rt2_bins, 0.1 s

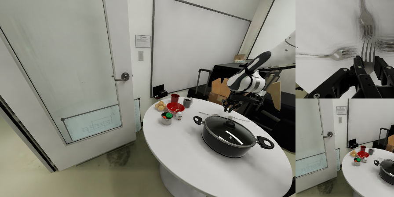R 583 -288 70, 3 0 -100, 85 53 2, 24. Camera 410 657 537, 72 -51 -47, -57 -82 1

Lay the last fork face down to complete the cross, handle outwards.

0 134 124 126 128 128 133 254
